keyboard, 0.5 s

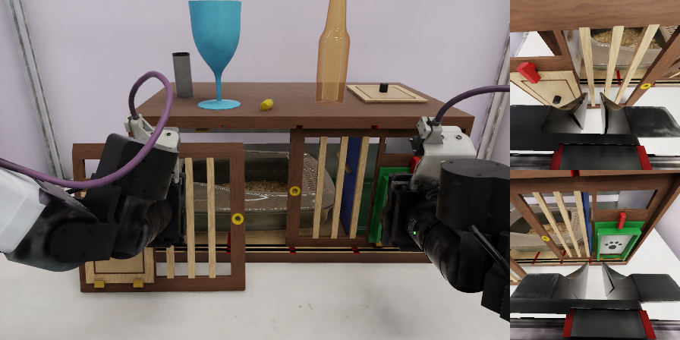R 213 269 455, 1 9 100, 100 0 -1, 28. L -139 295 470, -1 32 95, 100 3 0, 27. Camera 425, 0 40 92, 100 0 0

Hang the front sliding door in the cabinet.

L> d1 f6 w14 k1 q1 x1
